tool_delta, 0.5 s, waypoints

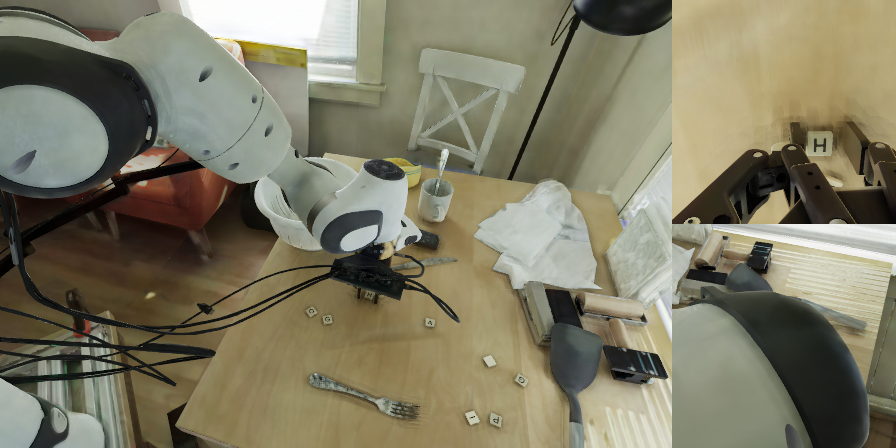R 66 670 454, -2 100 -3, -94 -1 34, 35. Camera 683, -1 70 72, 100 1 0

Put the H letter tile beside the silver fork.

R497500504501496500499
